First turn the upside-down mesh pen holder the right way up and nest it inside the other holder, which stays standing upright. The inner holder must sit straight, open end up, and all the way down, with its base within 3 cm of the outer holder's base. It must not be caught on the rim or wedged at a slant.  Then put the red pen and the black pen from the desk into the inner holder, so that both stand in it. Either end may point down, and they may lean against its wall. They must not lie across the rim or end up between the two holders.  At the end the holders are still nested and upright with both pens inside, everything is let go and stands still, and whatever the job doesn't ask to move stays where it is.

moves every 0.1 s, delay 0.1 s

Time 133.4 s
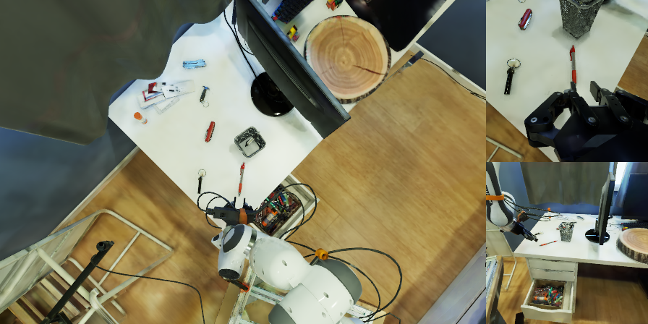C584 R499852254509574566599498488033e540699197

R495504500
R495503501
R496501501
R497500501
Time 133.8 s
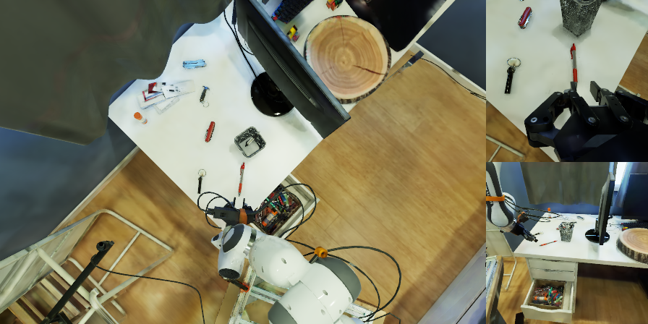C584 R498854254508575566599499488033e540700198

R498499500
hold
hold
hold
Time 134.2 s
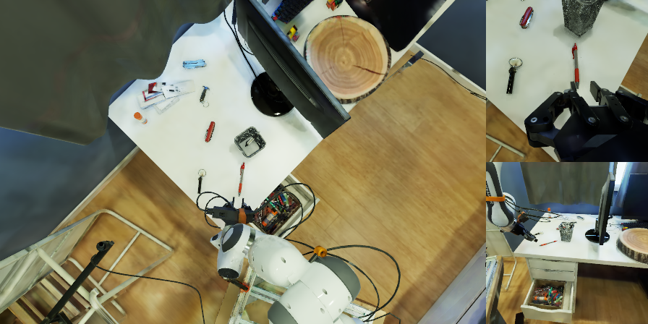C584 R497854254508575566599500488033e540701199

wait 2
R503510510
R504518517500502500500
R504525522
R504526520
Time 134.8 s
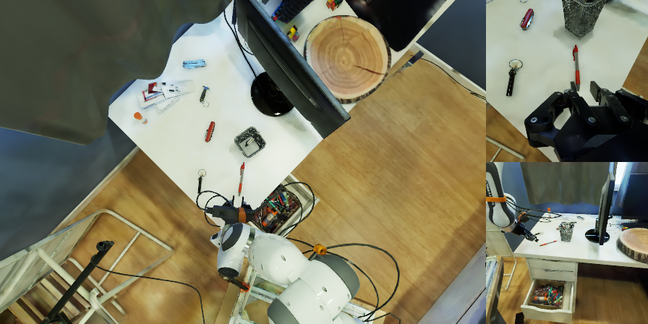C584 R497855256508574567599500488033e540702200

R504526518
R504523516
R504519515
R503516513
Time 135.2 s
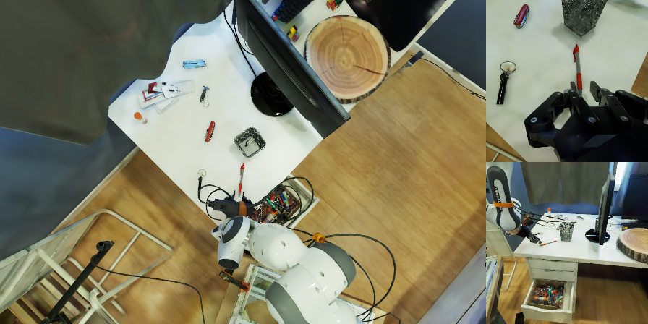C584 R498861261509574567599500487033e539707206

R503514511
R503511508
R504510508
R504510508
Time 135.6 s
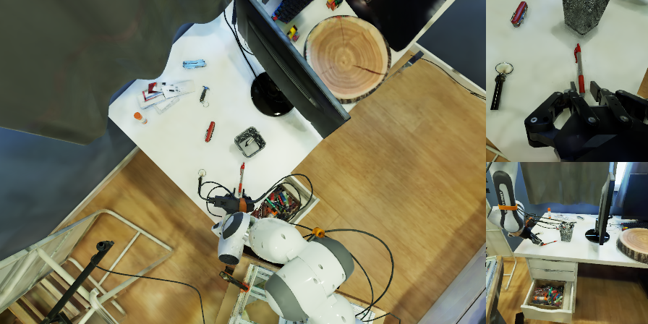C584 R498864264509574566599500487033e539710209

R505510509
R505509507
R504508505
R504506504
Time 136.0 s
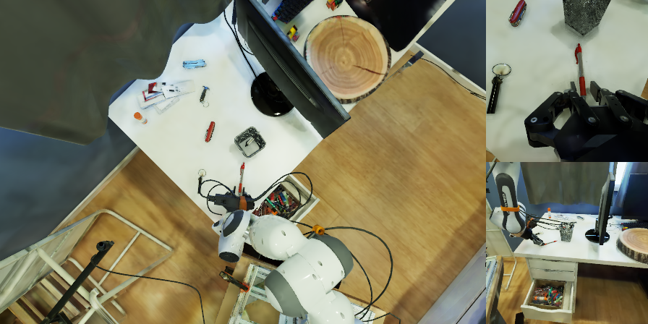C584 R498865265509574566599500487033e539712211

R504504503
R504503503
R504503502
R504503502
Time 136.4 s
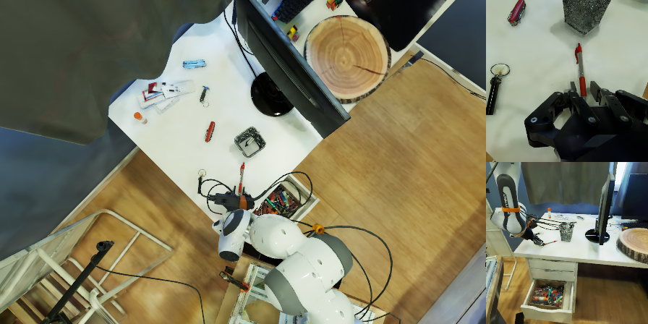C584 R498866266509574566599500487033e539712211

R502502501
hold
hold
hold
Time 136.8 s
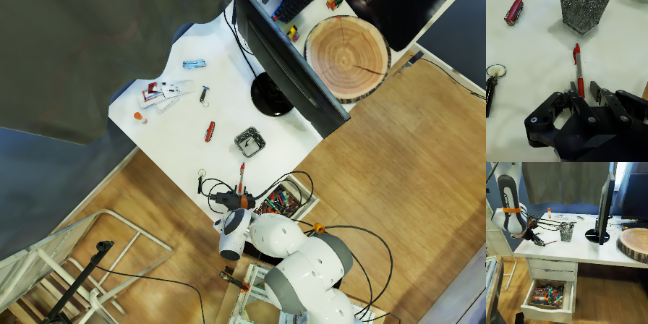C584 R499867266510574566599500486033e539713212

hold
R499500499500500500467
R499500499500500500467
R499500499500500500469
R499500499500500500480
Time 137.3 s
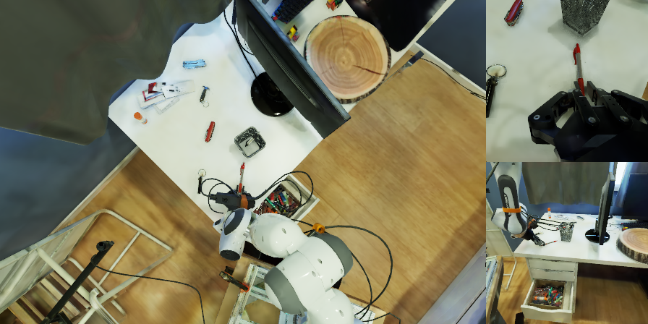C584 R499867266510574566599500486011e539713212

R499500499500500500490
R499500499500500500490
R499500499500500500490
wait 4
R498477495
R496454491
R496431490497503502490
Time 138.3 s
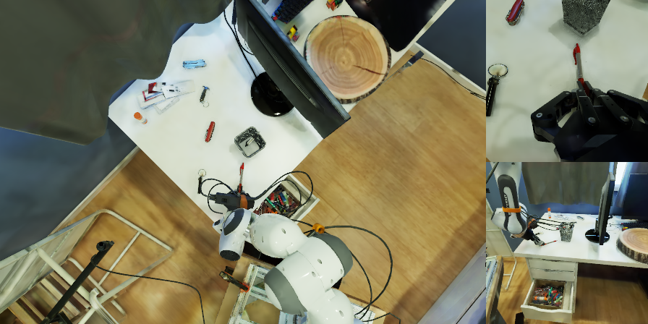C584 R498866266509575566599500486010e540711210

R500414490496504502490
R506428493498503501490
R513430496494506503490
R516434496489510505490
